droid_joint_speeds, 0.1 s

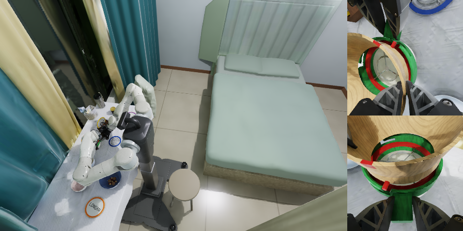R joints -4 -30 -35 -115 86 6 -24, 430 -112 71, 60 43 -68, 58 -82 0, 24. L joints 12 -60 3 -101 10 33 -60, 445 -21 122, 31 -23 -92, -72 58 -39, 3. Camera -374 658 1519, 10 -62 -78, -99 -16 0

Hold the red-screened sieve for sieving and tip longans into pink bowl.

[0.00, 0.00, 0.00, 0.00, 0.00, 0.00, 0.00, 1.00, 0.05, 0.02, 0.03, -0.01, 0.02, 0.01, 0.04, 1.00]
